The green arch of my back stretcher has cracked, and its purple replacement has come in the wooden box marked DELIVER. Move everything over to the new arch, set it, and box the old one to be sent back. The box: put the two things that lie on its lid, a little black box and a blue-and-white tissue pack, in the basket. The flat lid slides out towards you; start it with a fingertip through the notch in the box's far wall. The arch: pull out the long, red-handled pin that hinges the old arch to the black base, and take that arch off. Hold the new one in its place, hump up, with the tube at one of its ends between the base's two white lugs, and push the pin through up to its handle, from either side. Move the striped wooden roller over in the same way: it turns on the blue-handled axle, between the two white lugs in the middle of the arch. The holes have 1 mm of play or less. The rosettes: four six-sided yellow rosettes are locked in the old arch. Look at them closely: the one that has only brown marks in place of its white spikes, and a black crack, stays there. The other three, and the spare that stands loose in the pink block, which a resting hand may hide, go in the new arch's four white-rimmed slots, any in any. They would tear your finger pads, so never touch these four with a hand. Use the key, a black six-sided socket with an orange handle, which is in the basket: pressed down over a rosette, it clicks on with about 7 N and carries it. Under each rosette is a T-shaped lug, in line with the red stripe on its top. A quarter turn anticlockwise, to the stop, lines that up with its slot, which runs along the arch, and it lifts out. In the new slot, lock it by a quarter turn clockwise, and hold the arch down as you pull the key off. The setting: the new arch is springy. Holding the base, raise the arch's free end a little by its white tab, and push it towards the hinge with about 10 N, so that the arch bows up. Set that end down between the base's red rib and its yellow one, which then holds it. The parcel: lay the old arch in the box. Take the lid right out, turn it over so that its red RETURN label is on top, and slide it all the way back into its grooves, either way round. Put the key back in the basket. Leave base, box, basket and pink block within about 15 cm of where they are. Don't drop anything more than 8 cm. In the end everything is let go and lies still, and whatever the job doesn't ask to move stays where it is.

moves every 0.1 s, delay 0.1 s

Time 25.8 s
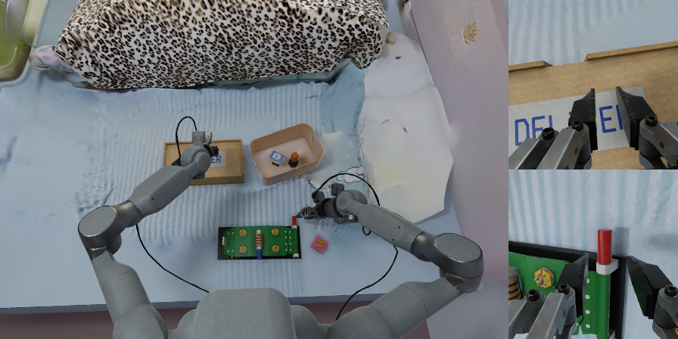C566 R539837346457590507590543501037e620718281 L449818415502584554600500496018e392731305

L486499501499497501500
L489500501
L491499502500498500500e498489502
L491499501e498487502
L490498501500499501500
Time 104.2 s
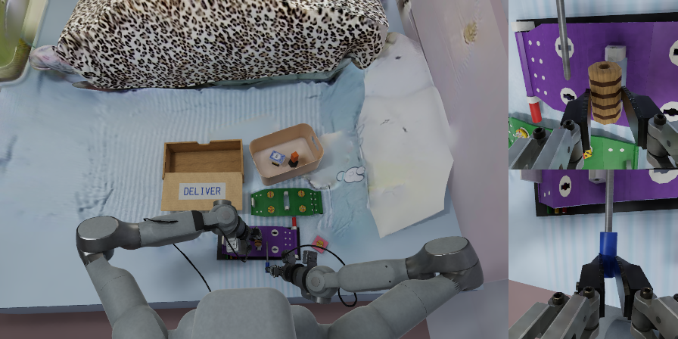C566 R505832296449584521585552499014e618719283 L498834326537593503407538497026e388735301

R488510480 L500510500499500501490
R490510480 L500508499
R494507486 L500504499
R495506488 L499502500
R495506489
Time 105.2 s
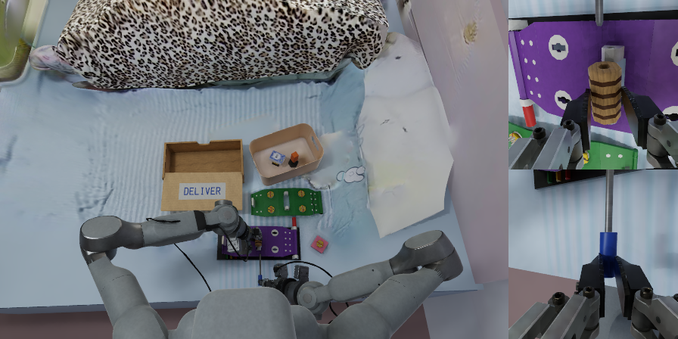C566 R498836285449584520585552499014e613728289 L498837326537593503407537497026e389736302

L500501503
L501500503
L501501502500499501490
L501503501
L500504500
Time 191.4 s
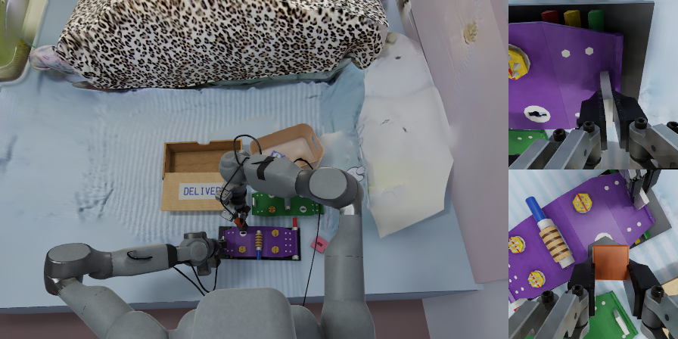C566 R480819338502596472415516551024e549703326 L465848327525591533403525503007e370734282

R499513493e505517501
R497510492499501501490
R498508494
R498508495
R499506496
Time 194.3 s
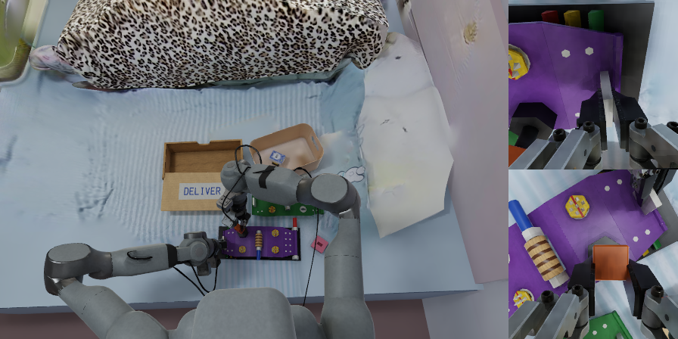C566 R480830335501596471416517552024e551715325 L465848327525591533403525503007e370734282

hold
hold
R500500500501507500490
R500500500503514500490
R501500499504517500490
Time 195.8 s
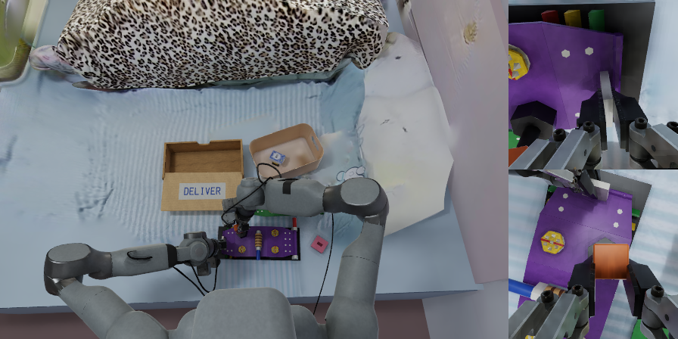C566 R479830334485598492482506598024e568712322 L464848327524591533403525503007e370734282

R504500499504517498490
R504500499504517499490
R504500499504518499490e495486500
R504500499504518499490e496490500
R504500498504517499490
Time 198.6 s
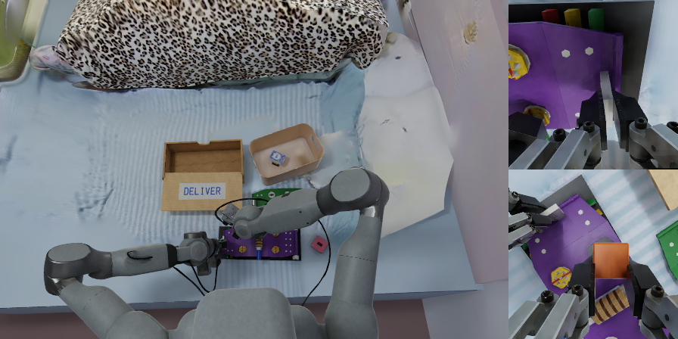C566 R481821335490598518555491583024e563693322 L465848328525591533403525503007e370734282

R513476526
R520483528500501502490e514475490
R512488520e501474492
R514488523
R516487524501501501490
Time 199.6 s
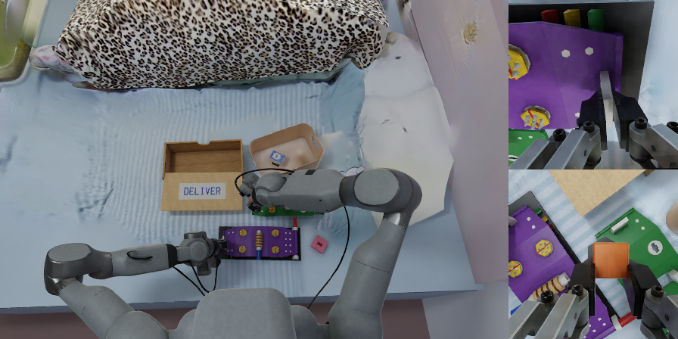C566 R497808356485597518558493581024e570675314 L465848328525591533403525503007e371734282

R513489521e493480493
R513490522e487478494
R518489526501500500490
R524489534502502501490
R514492522e495489496
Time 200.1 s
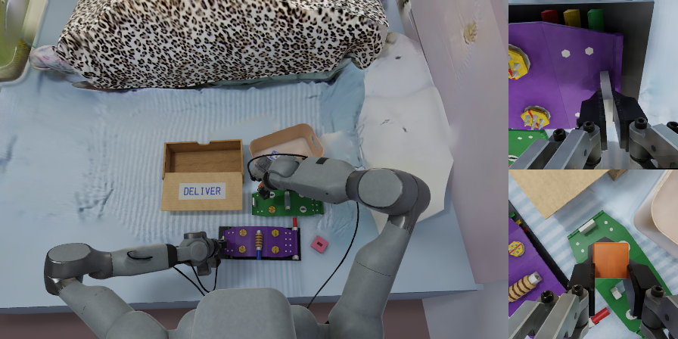C566 R504804366484597518559495581024e571670312 L465848328525591533403525503007e371734282

R513494521501501502490e490490498
R516495526
R525495535501502501490
R514496523
R515498522500501502490
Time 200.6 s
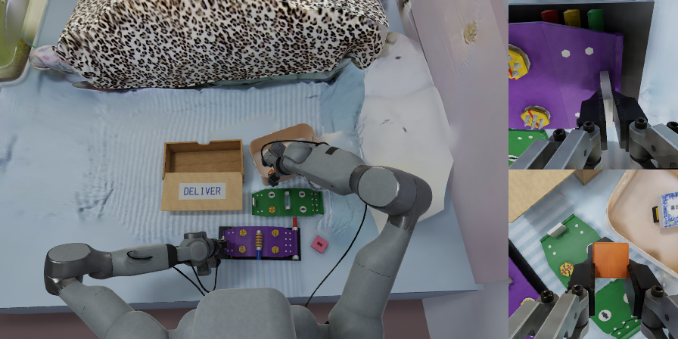C566 R513802378482596520560495580024e571669311 L465848328525591533403525503007e371734282

R516499525e494503504
R523499534501501502490e494505505
R514498523
R514498522501501501490
R516498526500500502490
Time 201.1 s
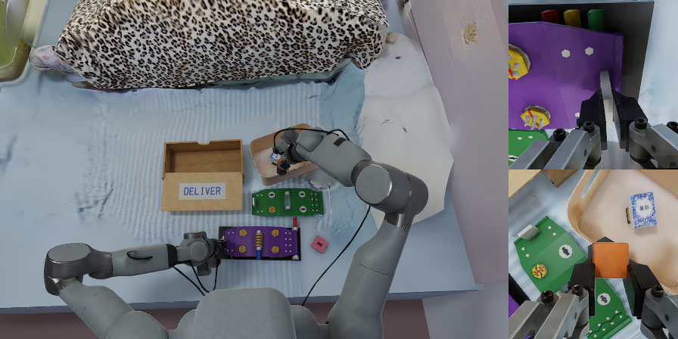C566 R521802389479596519560497580024e570672313 L465848328525591533403525503007e371734282

R522498533501501502490
R515498523
R514498522500501502490
R516498526
R523498535501501502490
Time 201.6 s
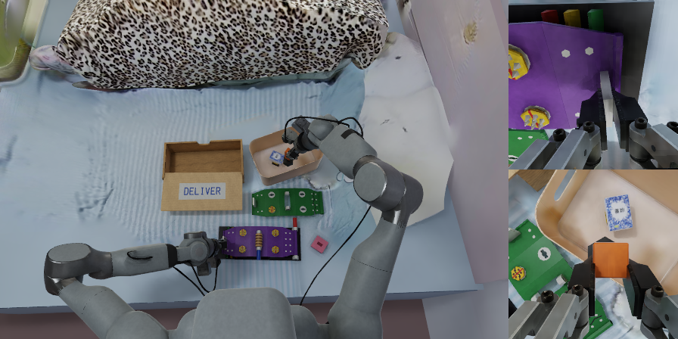C566 R531802402476595518561500580024e570679316 L465848328525591533403525503007e371734282

R513498524
R514500523
R515502526501500502490
R519503530
R514516522
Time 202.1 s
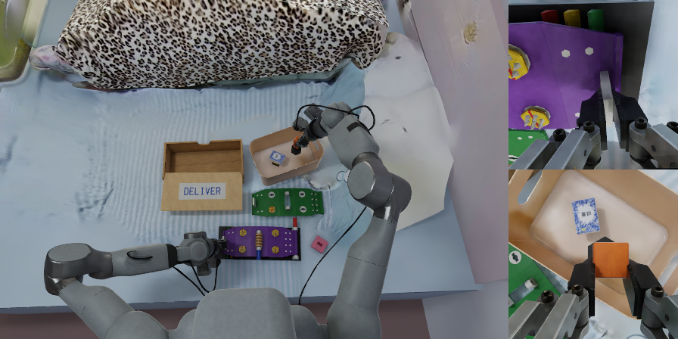C566 R540804414474594519561501579024e568690320 L465848328525591533403525503007e371734282

R506527516501500501490
R503527507
R501527504
R497528504
R496535501e498536502
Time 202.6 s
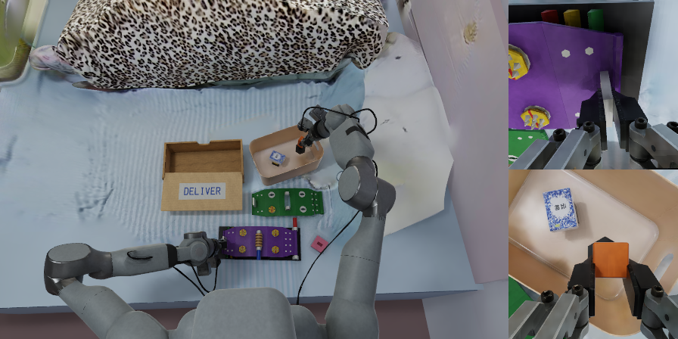C566 R543818418473594520561500579024e566704323 L465848327525591533403525503007e371734282

R497523501e501525500
R497518502
R499517504
R497521501
R495517500
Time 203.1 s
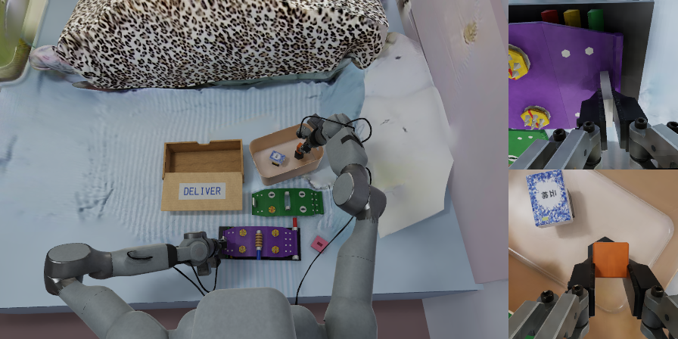C566 R543831418474594520561500579024e564716323 L465848327525591533403525503007e371734282

R496511502
R497508502
R496506502
R496503502
R495502502
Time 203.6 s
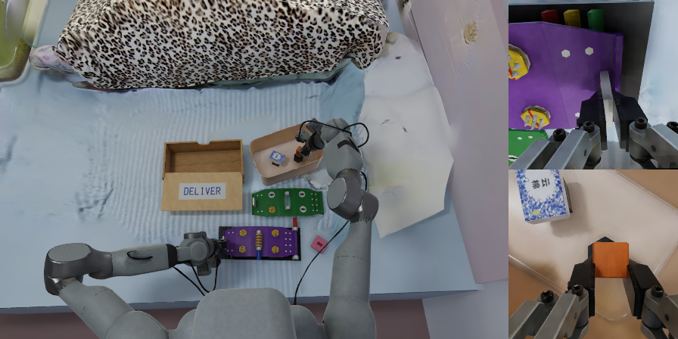C566 R543836418474594520561500579024e562722323 L465848327525591533403525503007e371734282

R496503502
R496505501
R496506501
R496502501
R496500501500500501519
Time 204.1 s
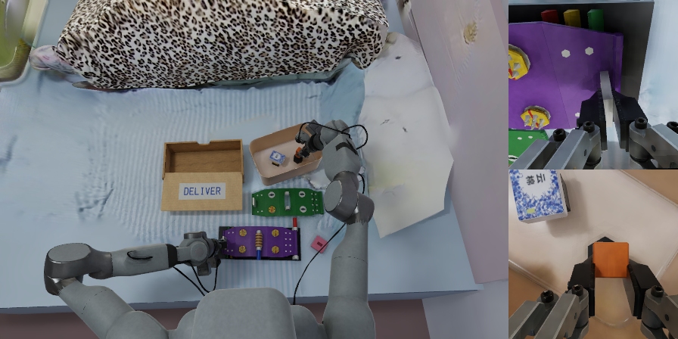C566 R543838418473594520561500579024e561726323 L465848327525591533403525503007e371734282

R496500500500500501518
R496500500500500501516
R496498500500500501505
R496498500
R496498501
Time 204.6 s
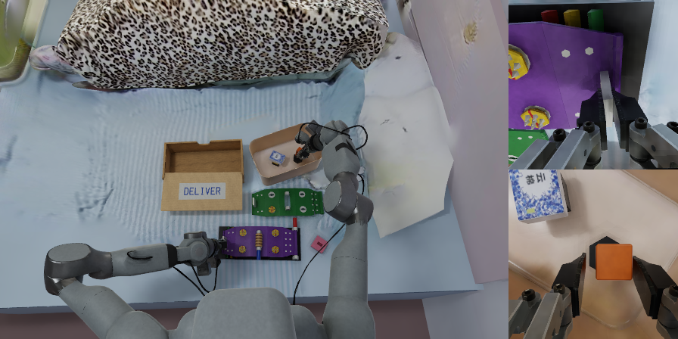C566 R542839418473594520561501579041e560727322 L465848327525591533403525503007e371734282

R498497502
R497497502
R497498501
R497498501
R496498500
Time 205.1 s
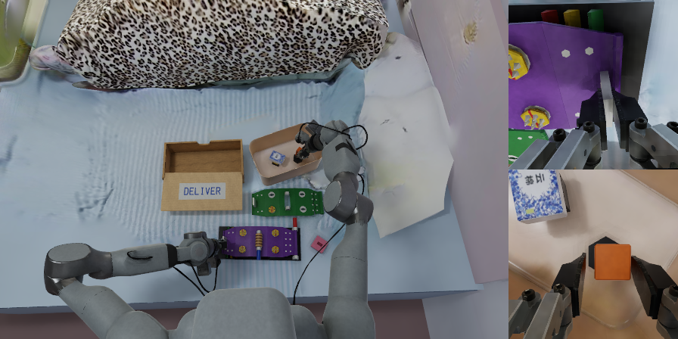C566 R543839418473594520561500579041e560727322 L465848327525591533403525503007e371734282

R496498500
R496498501
R497497502
R497497501
R496498500
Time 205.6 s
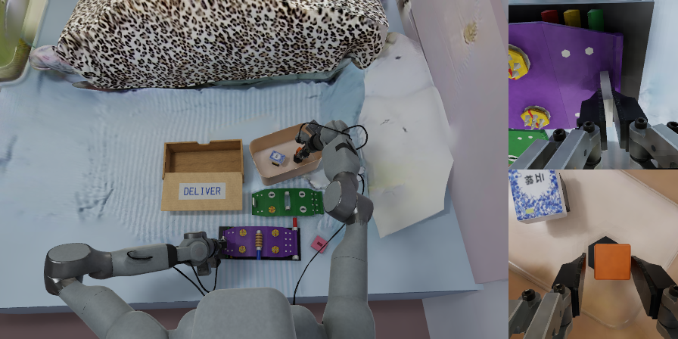C566 R543839418473594520561500579041e560727322 L465848327525591533403525503007e371734282

R496498501
R497497502
R497497501
R496498500
R497497501
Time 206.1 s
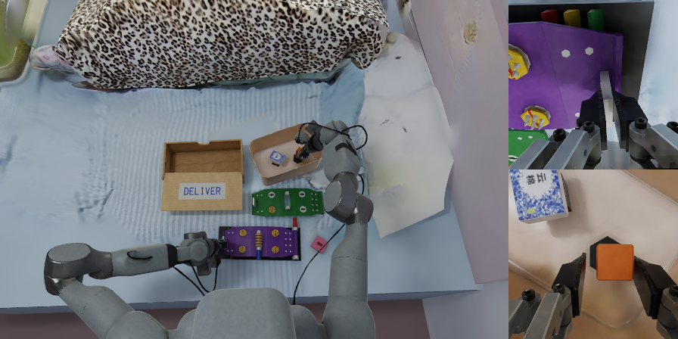C566 R542839418473594520561501579041e560727322 L465848327525591533403525503007e371734282

R498497502
R498497502
R498497502
R497497501
R497497501
R497497501e503503499
R498497502e503503499
R496498501
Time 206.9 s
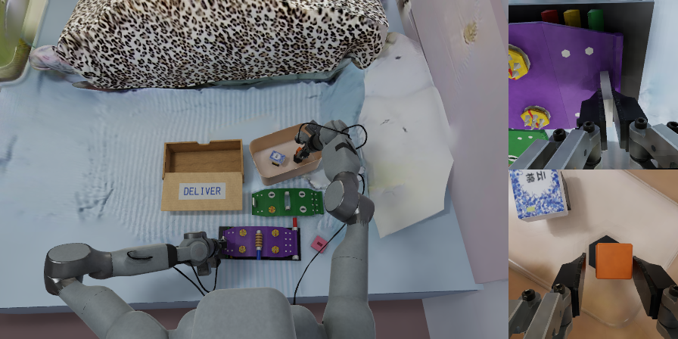C566 R543838418473594520561500579041e561727322 L465848327525591533403525503007e371734282

R497499500
R497498500
R498498500
R498498501
R498497502
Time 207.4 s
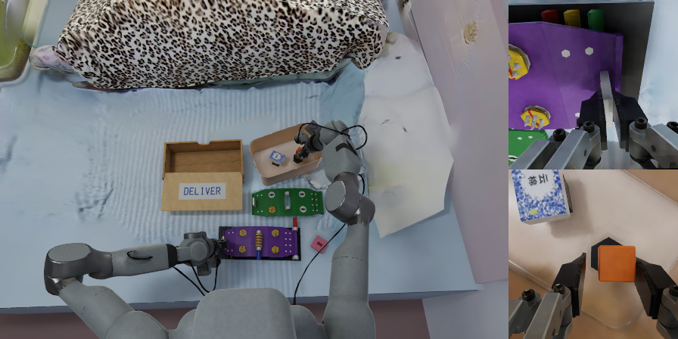C566 R542839418473594520561500579041e562727322 L465848327525591533403525503007e371734282

R498498501
R497499500
R497499500
R497477500
R497454500
R498442500501499501500
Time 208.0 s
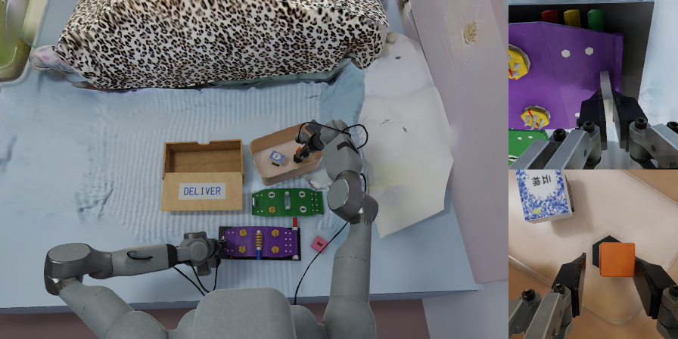C566 R543834418473594520561501579041e564722322 L465848327525591533403525503007e371734282

R496447494500497500500
R495470477499494501540
R495485468500492502540e534470486
R497496465499493502540e533480486
R490495466500493504530
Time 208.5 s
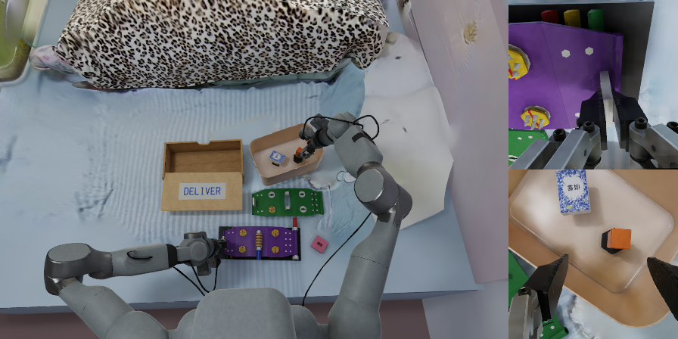C566 R544818410472594519555500583076e577701319 L465848327525591533403525503007e371734282

R490494465501491503518
R495497462500491503508
R495498461500491503500
R496498461500491502500
R495498462500491502500
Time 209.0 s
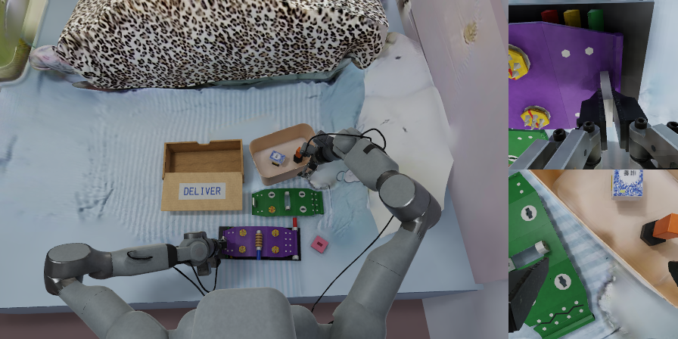C566 R542817390465593514541501591099e590693311 L465848327525591533403525503007e371734282

R495501463500492502500e524498483
R496504463500493502500e525501483
R494504464500494503500
R493506465500493503500
R497509465500494502500
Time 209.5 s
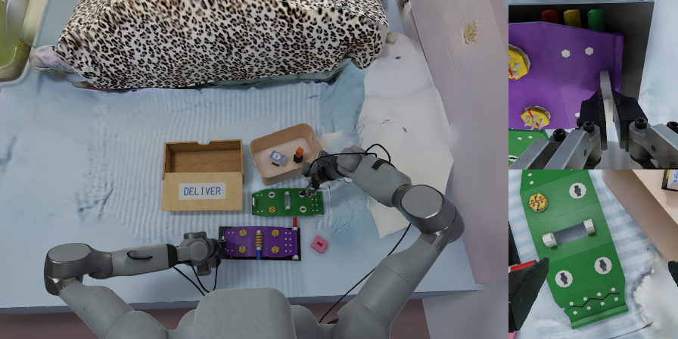C566 R542820374462592511530501595099e599692304 L465848327525591533403525503007e371734282

R498511465500495501500
R497510464500495502500
R496509464500494502500e517507485
R498510465500494502500e517509485
R495510465500495502500
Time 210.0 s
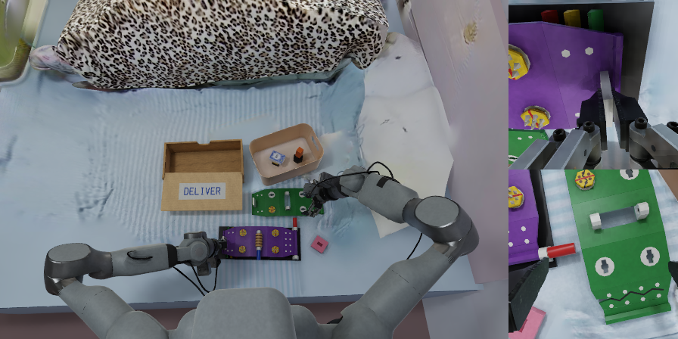C566 R542827355459591507519501598099e607693297 L465848327525591533403525503007e371734282

R496511464500495502500
R497511464499494502500
R498512465499495502500
R497512464500495501500e513510486
R498512463500495501500e514511485
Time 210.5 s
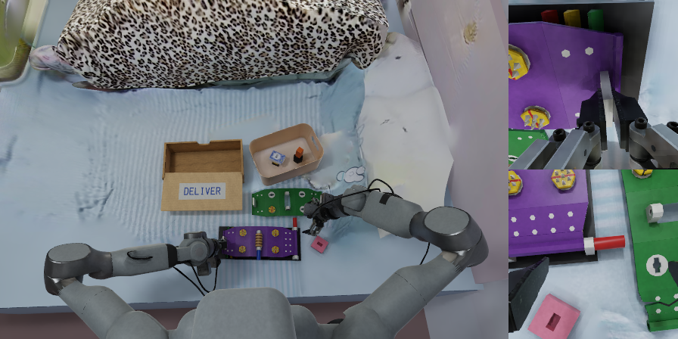C566 R542832340457590504510501599099e611696293 L465848327525591533403525503007e371734282

R495513466500495502500
R495516470500495502500
R496516472499496502500
R498509484
R497510494
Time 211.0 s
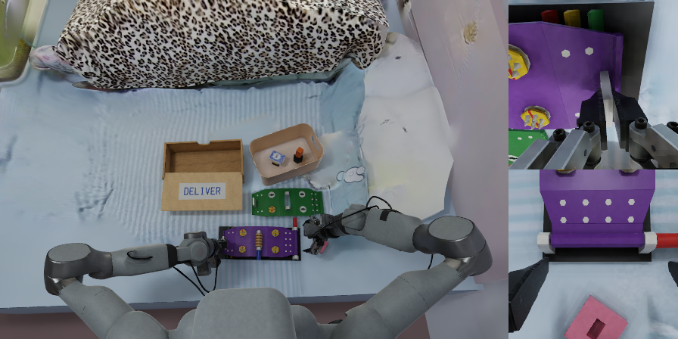C566 R541840326455589500502501600099e614700289 L465848327525591533403525503007e371734282

R496513499
R496515499
R496512501
R497509502e499510502
R497507502e500508501
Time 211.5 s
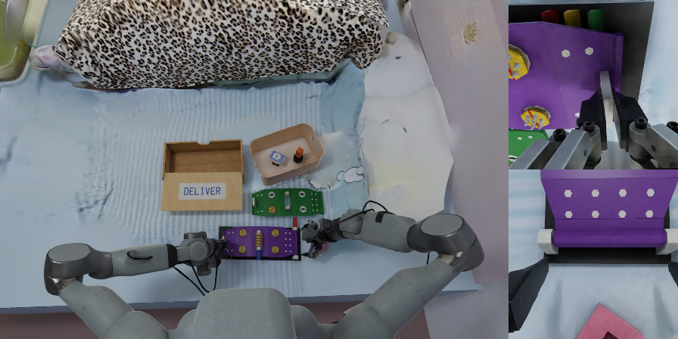C566 R540846324455589500502501600099e613704292 L465848327525591533403525503007e371734282

R498506501
R498506501
R496505502
R497505502
R497502503
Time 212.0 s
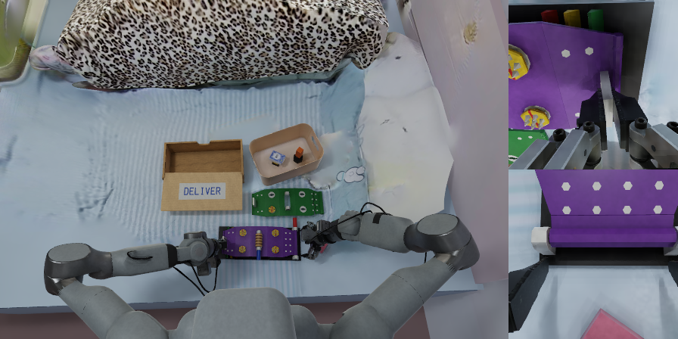C566 R539850323455589500502501600099e612707293 L465848327525591533403525503007e371734282

R498499503
R497498503
R498498503
R498498503
R498498503
R498498503
R498498502
R498498502
R498499501
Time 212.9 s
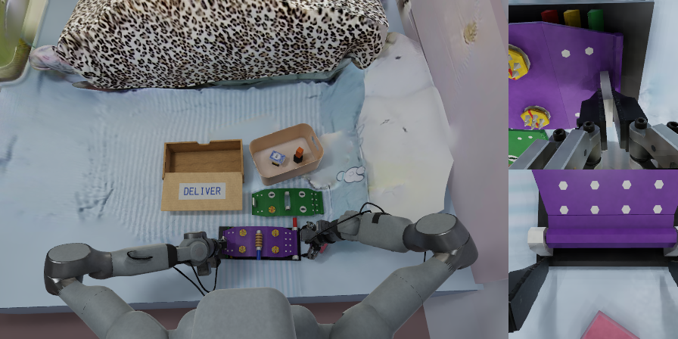C566 R539851324454589500502501600099e612708294 L465848327525591533403525503007e371734283

R498499501
R499499501
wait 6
R496499500 L500498500500500502493
R493499500 L501496500500500504493
R494499500 L502494500500500502493
R496500499 L504493500
R496500498 L507494500500501494493
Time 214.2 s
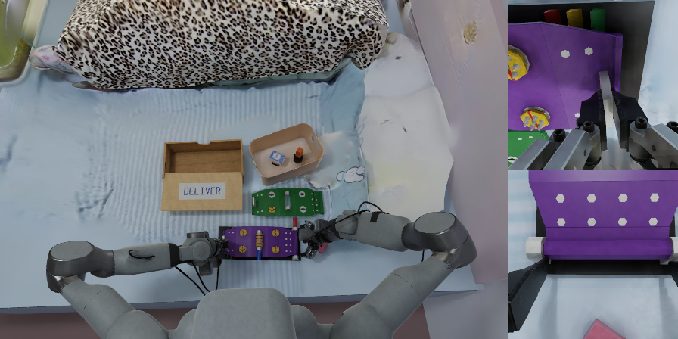C566 R537850325454589500502501600099e611708294 L465847327522592532402522503007e371734283

R493499498 L511494500500501489493
R491497498500499501500 L513495498500501487493
R489496498 L517493498500501486493
R488496498499499503500 L520492498500502485493
R486495498499499503500 L522491498500502484493
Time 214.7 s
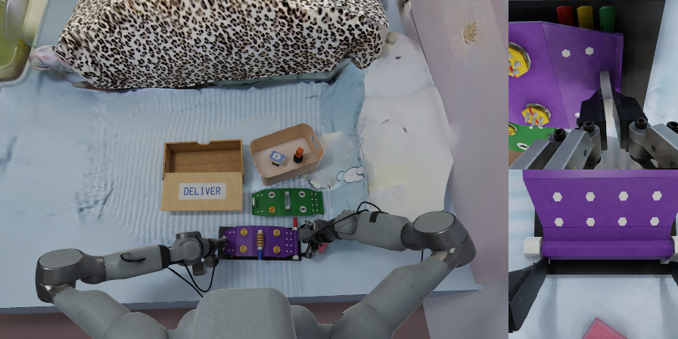C566 R538851324456590500503501600100e611708295 L467846327538587532408539503007e366733277

R486495498500499503500 L522491497500502484493
R485494498500499503500 L523490497500502484493
R485494498500499503500 L522491497500502485493
R485494497500499503500 L522491497500502485493
R485494497500499503500 L518492496500502490493
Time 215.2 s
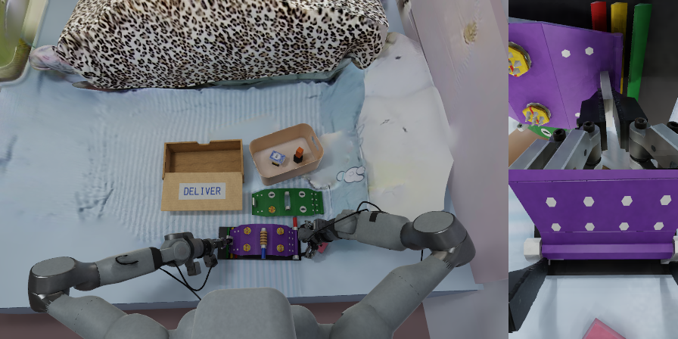C566 R537851325455590500503502600100e611708295 L472845328555577532418558503007e364733272

R485494497500499504500 L517492496500501492493
R485494497500499504500 L520490497500502489493
R485494497500499503500 L521491497500502488493
R486494498500499503500 L518492497500501490493
R486494498500499503500 L518491497500501492493
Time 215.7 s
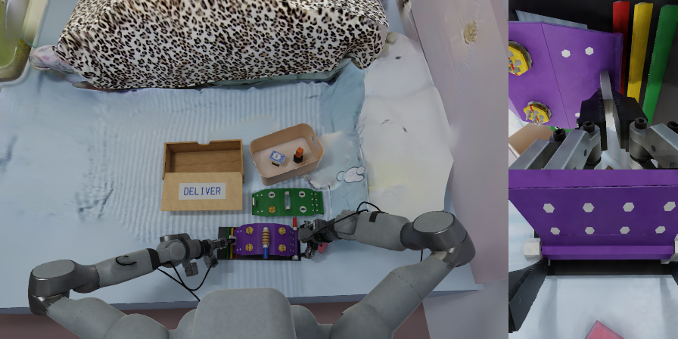C566 R537851324455589500503502600100e611708295 L475845327565569531427568503007e364734270

R486493498500499503500 L518491497500502492493
R486493498500499503500 L517491497501502494493
R486494498500499503500 L515492497500502496493
R486494498500499503500 L515491497500502496493
R486494498500499503500 L515490497500502497493
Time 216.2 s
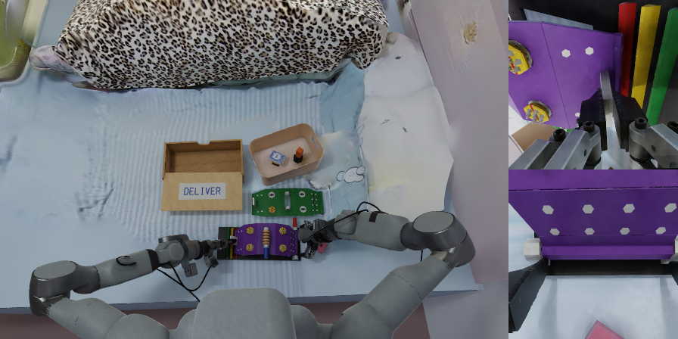C566 R537851324455589500503502600100e611708295 L476845327568566531429571502007e364735270

R486494498500499503500 L515490497501502497493
R486494498500499503500 L515490497501502496493
R486494498500499503500 L516490497500502496493
R486494498500499503500 L515490496500502496493
R486494498500499503500 L515491496500502497493
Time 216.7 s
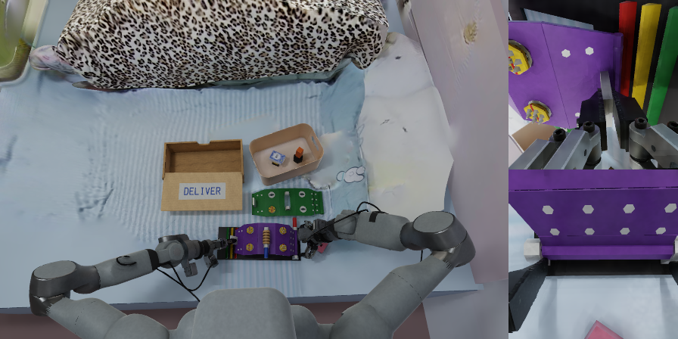C566 R537851325455589500503501600100e611708295 L476845327568566531430571503007e364735270

R486494497500499503500 L515491496500502497493
R486494497500499503500 L515491496500502496493
R486494498500499503500 L515490496501502496493
R486494498500499503500 L515490496501502496493
R486494498500499503500 L515491496500502497493
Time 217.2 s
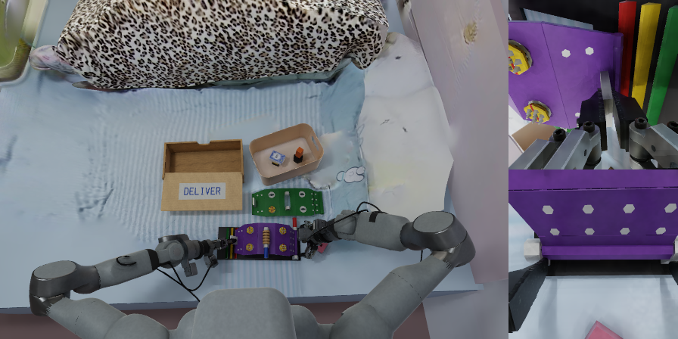C566 R537851325455589500503501600100e611708295 L476845327568566532429571503007e364735270

R486494497500499503500 L515490496500502496493
R486494497500499503500 L515490496500502496493
R486494498500499503500 L515490496500502496493
R486494498500499503500 L515491496500502497493
R486494498500499503500 L515491496500502497493
R486494498500499503500 L515491496500502496493
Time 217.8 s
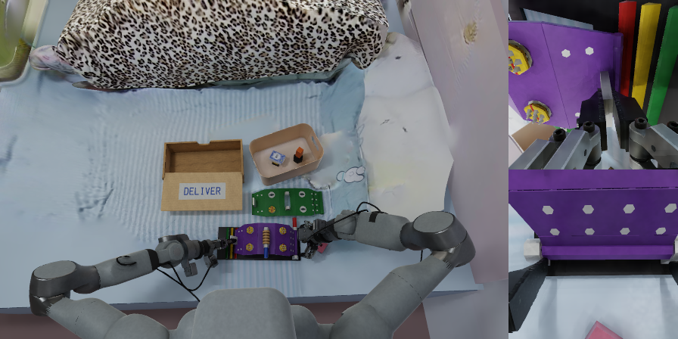C566 R537851325455589500503501600100e611708295 L475845327568567532429571503007e364735270

R486494498500499503500 L516490496500502496493
R486494498500499503500 L515490496500502496493
R486494498500499503500 L515491496500502497493
R486494498500499503500 L515491496500502497493
R486494498500499503500 L515490496500502496493
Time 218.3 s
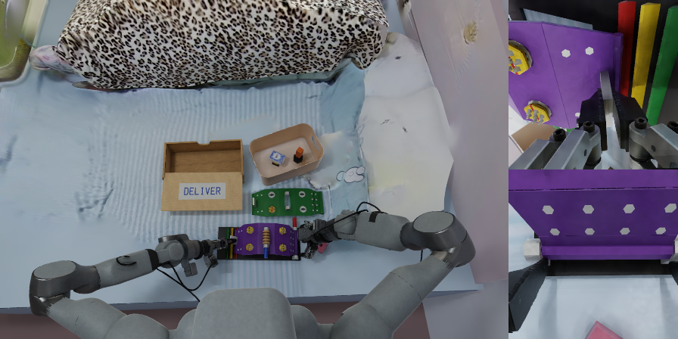C566 R537851325455589500503501600100e611708295 L475845327568567531429571503007e364735270

R486494498500499503500 L516490496500502496493
R486494498500499503500 L516490496500502496493
R486494498500499503500 L515490496501502496493
R486494498500499503500 L515490496501502496493
R486494498500499503500 L515491496500502497493
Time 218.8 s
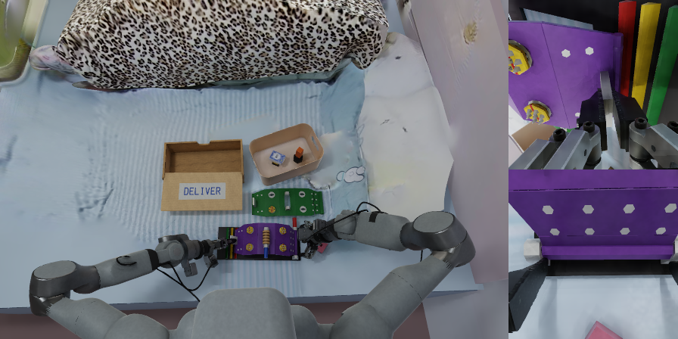C566 R537851325455589500503501600100e611708295 L476845327568566532429571503007e364735270

R486494497500499503500 L515491496500502497493
R486494497500499503500 L515490496500502496493
R486494498500499503500 L516490496500502496493
R487494498500499503500 L516490496500502496493
R487494497500499503500 L515490496500502496493
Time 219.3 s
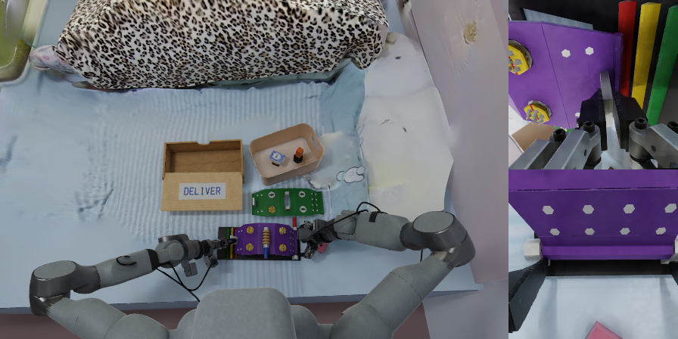C566 R537851325455589500503501600100e611708295 L476845327568566532429571503007e364735270

R486494497500499503500 L515490496500502496493
R487494497500499503500 L515492496500502496493
R488494497499499503500 L514493496500502496493
R488494497499499503500 L514495496500502495493
R488494498500499503500 L514496496500502494493
R488494498500499503500 L513497497500502495493
R488494498500499503500 L513497497500502495493
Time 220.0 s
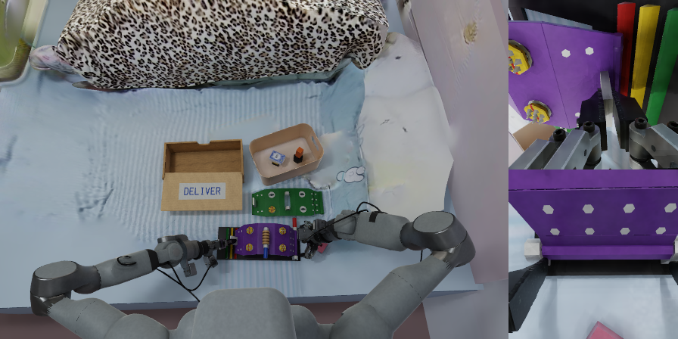C566 R537850324455589500503502600100e611708295 L475846327570565531431573503007e364736270

R488494498500499503500 L514496497500502495493
R487494498500498503500 L514496496500501495493
R489495497500498503500 L512497496500501497493
R491496497500498503500 L509498496500501500493
R493496497 L508499496500502501493
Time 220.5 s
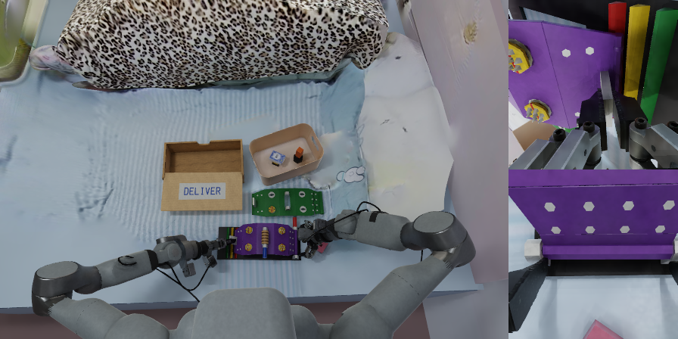C566 R537850325455589500503501600100e611708295 L475847328570564532432574502007e364737270

R495497496 L508497496500502501493
R497498496500499501500 L506498497500501502493
R499499496 L504499497500501502493
R500500496 L503499497499501502493
R502501497500499500500 L501500498499500502493
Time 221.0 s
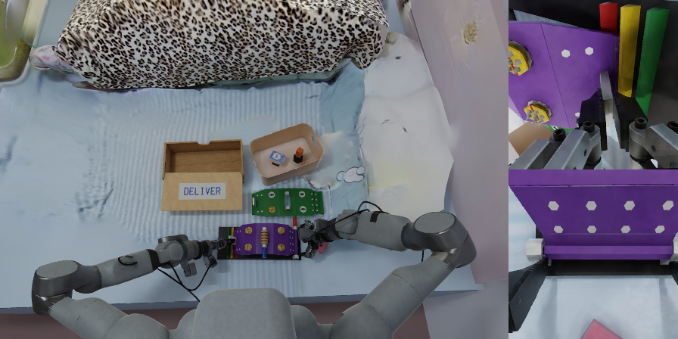C566 R537850325454589500502501600100e611708294 L474848328567567532428570502007e364736271

R503501497 L500500498
R503501497 L500501498
R503501497 L499501498500500500514
R502501498 L499500498500500501511
R502501498 L499500498500500500509
